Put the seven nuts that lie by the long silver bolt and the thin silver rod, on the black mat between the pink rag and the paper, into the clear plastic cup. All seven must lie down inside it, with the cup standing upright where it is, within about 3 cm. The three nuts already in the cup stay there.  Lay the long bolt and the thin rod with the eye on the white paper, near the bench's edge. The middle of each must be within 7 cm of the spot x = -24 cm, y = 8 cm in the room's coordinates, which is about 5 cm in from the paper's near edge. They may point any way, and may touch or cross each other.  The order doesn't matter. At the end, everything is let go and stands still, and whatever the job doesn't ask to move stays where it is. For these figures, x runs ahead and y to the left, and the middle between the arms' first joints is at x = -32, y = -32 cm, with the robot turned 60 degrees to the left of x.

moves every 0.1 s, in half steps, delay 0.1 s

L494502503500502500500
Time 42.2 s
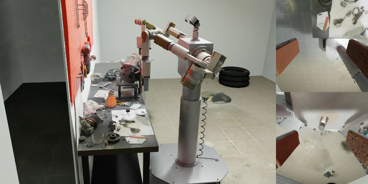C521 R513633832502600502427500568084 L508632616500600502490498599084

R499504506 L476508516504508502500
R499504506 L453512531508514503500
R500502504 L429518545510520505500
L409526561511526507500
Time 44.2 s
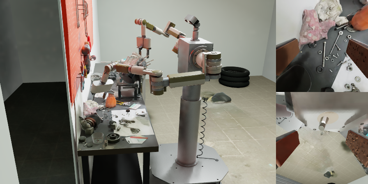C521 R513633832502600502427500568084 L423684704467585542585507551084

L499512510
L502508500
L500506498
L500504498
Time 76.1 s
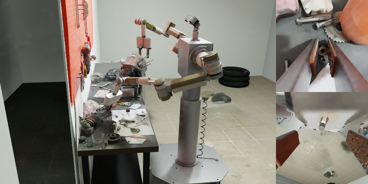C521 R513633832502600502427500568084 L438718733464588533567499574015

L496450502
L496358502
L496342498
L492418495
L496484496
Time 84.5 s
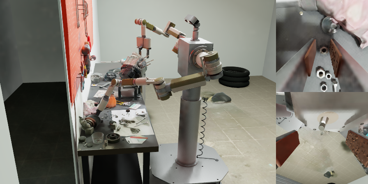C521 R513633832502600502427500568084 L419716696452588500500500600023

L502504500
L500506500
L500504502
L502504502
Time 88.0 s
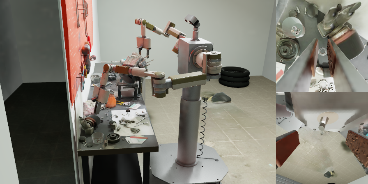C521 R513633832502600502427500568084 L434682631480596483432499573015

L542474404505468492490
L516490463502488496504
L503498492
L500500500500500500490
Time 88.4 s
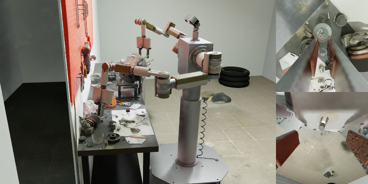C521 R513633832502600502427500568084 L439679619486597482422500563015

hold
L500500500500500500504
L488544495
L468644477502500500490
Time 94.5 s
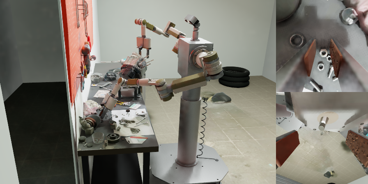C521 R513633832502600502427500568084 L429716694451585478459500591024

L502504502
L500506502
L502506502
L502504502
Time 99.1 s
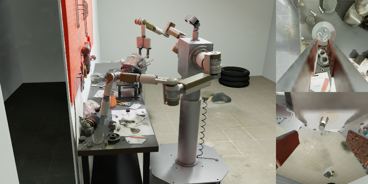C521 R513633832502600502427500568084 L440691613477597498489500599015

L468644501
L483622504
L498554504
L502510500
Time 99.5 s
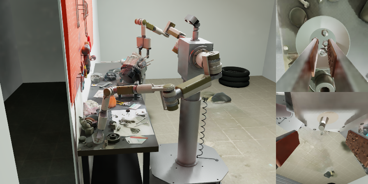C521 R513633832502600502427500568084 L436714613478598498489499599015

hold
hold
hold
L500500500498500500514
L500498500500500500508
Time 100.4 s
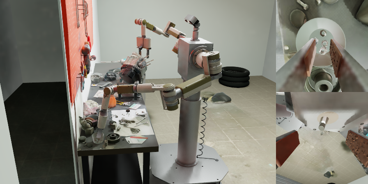C521 R513633832502600502427500568084 L436711613478597498490500599024

L502488500
hold
hold
hold
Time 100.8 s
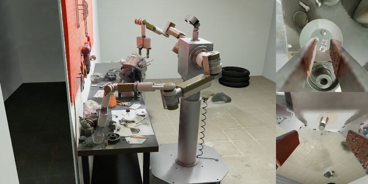C521 R513633832502600502427500568084 L436709613477597498490500599024

L506468501
L518412502
L520404500
L506448499
L500488498
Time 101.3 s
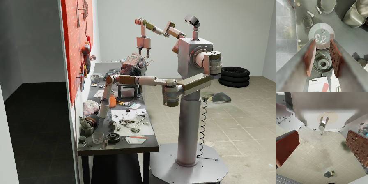C521 R513633832502600502427500568084 L439693614477597498490500599024

hold
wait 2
L495500514
L481502548498504504500
L468504597495508508500
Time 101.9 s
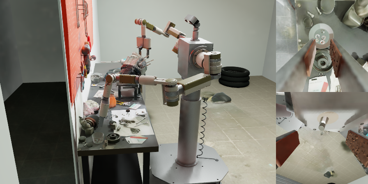C521 R513633832502600502427500568084 L438693616477597497490500599024

L459504645495510510500
L459504685497514512500
L468500722499518514500
L482496741498518516500
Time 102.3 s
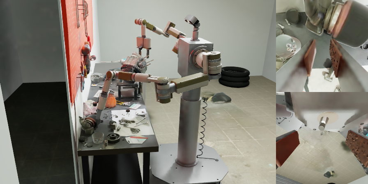C521 R513633832502600502427500568084 L429694654467594497499503600023

L501492747500518516500
L518486743502518516500
L531482728505516515500
L539480695505514513500
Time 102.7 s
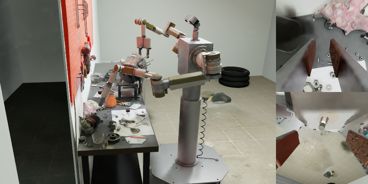C521 R513633832502600502427500568084 L430691698457590502509502600023

L539484649505512509500
L527490589504508504500
L511496531
L501498506
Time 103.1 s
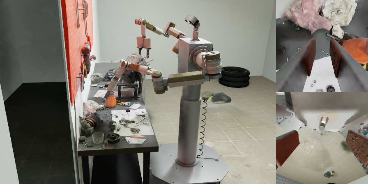C521 R513633832502600502427500568084 L436689725452588508516500599023

hold
hold
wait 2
L496534502
L494608501
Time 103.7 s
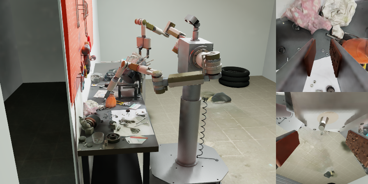C521 R513633832502600502427500568084 L435690724452587507515500599023

L502660498
L514640497
L510562497
L504512498
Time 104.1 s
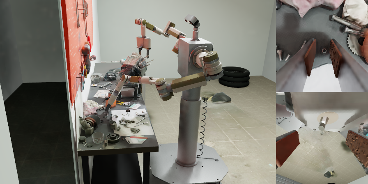C521 R513633832502600502427500568084 L437717725453588508515500599023

hold
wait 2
L500502500500500500493
L500504502500500500493
L500506502
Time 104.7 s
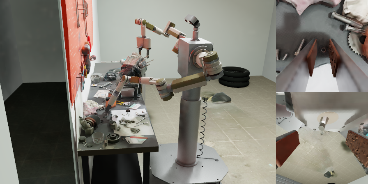C521 R513633832502600502427500568084 L437717724453588508515500599018

L502506500
L502504500
L500504502
L500506502
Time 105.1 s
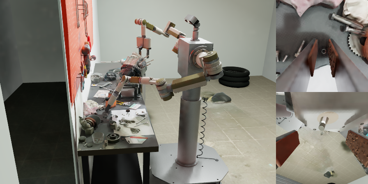C521 R513633832502600502427500568084 L436717725452588508515500599018

L502504502
L502504500
L502506500
L500506502
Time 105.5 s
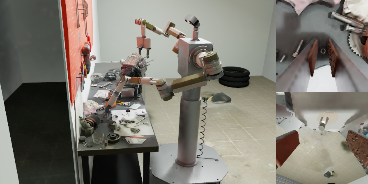C521 R513633832502600502427500568084 L436718725452588507515500599018

hold
hold
hold
hold
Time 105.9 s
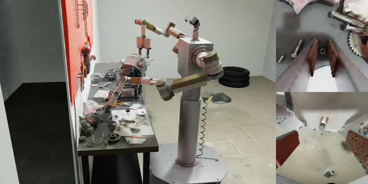C521 R513633832502600502427500568084 L436718725452587507515500599018

hold
L502500500500500500489
L500502500500500500489
hold
hold
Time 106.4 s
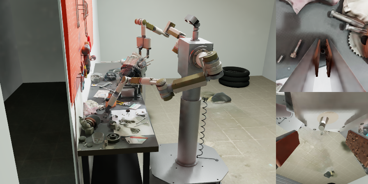C521 R513633832502600502427500568084 L436718725452587508515500599008

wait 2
L496466500
L492388501
L496336502
L502366498
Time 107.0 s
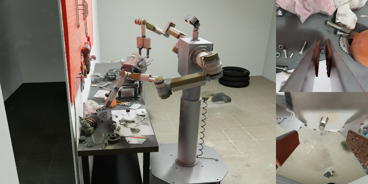C521 R513633832502600502427500568084 L437700726453588508516500599008

L498438498
L496488498
hold
hold
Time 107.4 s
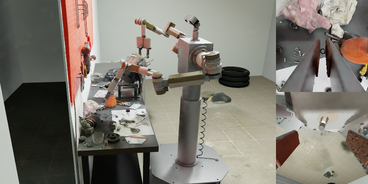C521 R513633832502600502427500568084 L436691726452587508516500599008

hold
L496502483
L482506436496500496500
L467512372491498491500
L458512319491496487500
L462508281491496485500
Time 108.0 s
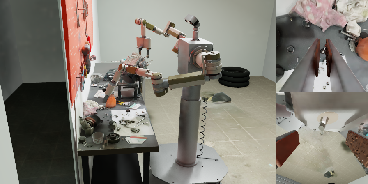C521 R513633832502600502427500568084 L432694702458591504516503599008

L474502254494496483500
L490496238496496483500
L508488241498496484500
L526484261502496484500
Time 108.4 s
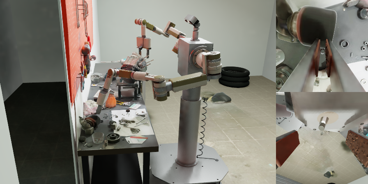C521 R513633832502600502427500568084 L429694656469595500516505599008

L537480293505496488500
L541480329505498490500
L537484373505498494500
L524490426
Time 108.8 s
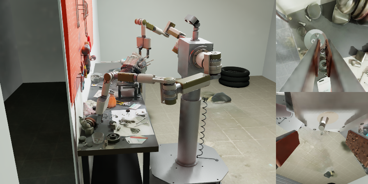C521 R513633832502600502427500568084 L437690616477597502515501599008

L509496471
L502500496
hold
hold
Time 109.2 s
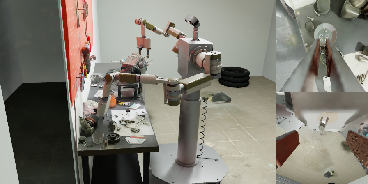C521 R513633832502600502427500568084 L440689610478597503515500599008

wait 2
L490528501
L472594503
L469646507
L483624504
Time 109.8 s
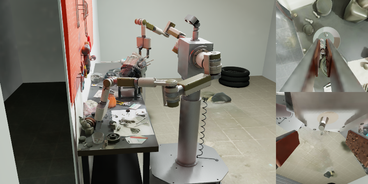C521 R513633832502600502427500568084 L435701610476597503515500599008

L497554506
L502510504
hold
hold
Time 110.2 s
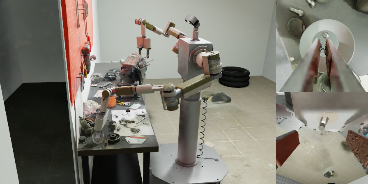C521 R513633832502600502427500568084 L434714611478597503515500599008

hold
L500498500500500498509
L500498500500500498509
L502486500
L506476499
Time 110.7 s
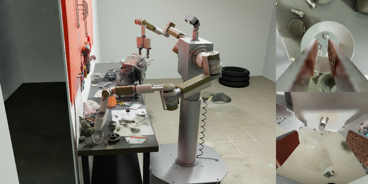C521 R513633832502600502427500568084 L434713611478598503515500599017

L506472501
L504482498
L500494498
hold
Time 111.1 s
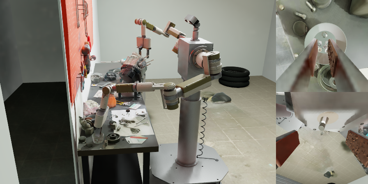C521 R513633832502600502427500568084 L435709611478597503516500599017

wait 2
L508454499
L527370495
L533356495
L513424493
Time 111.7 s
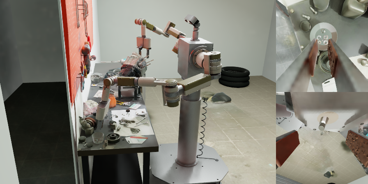C521 R513633832502600502427500568084 L439688611478597503516500599017

L501484494
hold
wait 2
L497504512
L483512547496500504500
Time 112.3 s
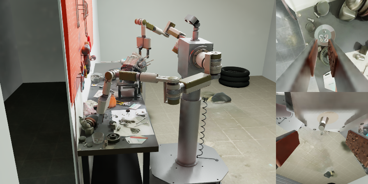C521 R513633832502600502427500568084 L439686611478597503515500599017

L469522593491498507500
L462530641489498511500
L463532685490498515500
L471530726494500519500
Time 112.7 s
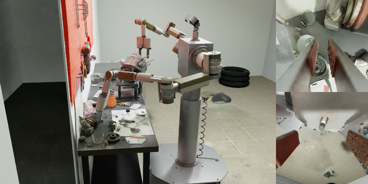C521 R513633832502600502427500568084 L432691633471596496512508599017

L486522756498502522500
L505512766504502524500
L527500774510504525500
L543490756512506523500
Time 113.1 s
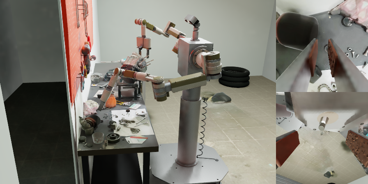C521 R513633832502600502427500568084 L431694692453588497508508599017

L552482720514506520500
L547480668513504513500
L532488600507504507500
L514494540
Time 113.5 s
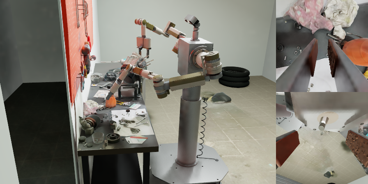C521 R513633832502600502427500568084 L440691729443582506511500599017

L503500506
L500500498
hold
hold
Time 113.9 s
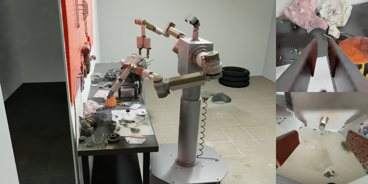C521 R513633832502600502427500568084 L440691729443582506511500599017

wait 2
L496550502502498500500
L496646502
L508666499
L515590495
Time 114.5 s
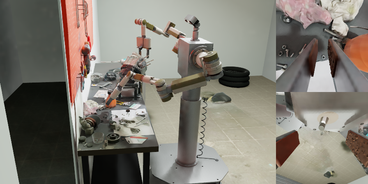C521 R513633832502600502427500568084 L439709728443582506509499600017

L506518499
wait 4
L502502502
L504504504
L504504504
